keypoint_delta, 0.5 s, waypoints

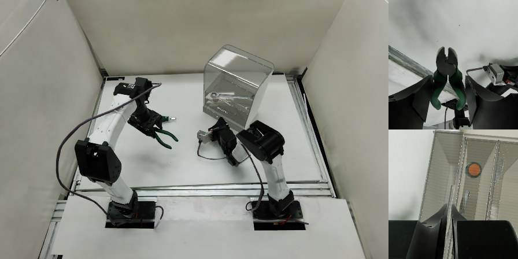R 106 902 611, -31 20 93, -6 -98 19, 6. L -187 766 468, 3 100 9, 57 -9 82, 46. Camera 956, -2 85 53, 100 3 0

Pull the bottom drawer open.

R452501427502497500502508499 L500497500473504468525497542
